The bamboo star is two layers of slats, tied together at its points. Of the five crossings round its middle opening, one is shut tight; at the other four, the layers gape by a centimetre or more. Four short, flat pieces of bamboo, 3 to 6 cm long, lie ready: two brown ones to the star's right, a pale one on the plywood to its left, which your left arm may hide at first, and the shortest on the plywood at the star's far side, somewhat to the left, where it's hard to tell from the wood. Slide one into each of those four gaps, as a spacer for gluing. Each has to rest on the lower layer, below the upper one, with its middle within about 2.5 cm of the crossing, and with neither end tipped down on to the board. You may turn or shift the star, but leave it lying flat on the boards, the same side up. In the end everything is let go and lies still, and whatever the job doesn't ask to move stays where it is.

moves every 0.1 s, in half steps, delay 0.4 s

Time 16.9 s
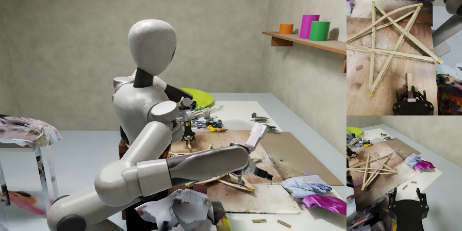C521 R576635466550558564578501438070e465609414 L524694643507590458401500484015e458592646

L526508467498496499500
L514504483
L507498493
L504496501
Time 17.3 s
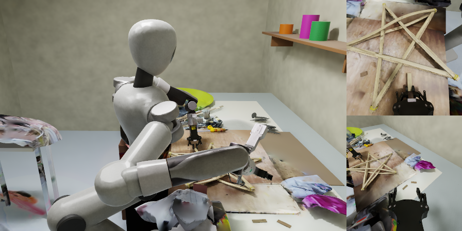C521 R576635466550558564578501438070e465609414 L534697632511590457403500475015e463593644

L504496501
L504496501
L504496501
hold
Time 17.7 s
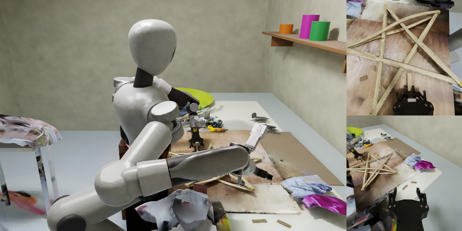C521 R576635466550558564578501438070e465609414 L536698629512589456403500474015e465594643

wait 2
L505498489
L509500475
L511500462
L510500459
L511500462
L508502465
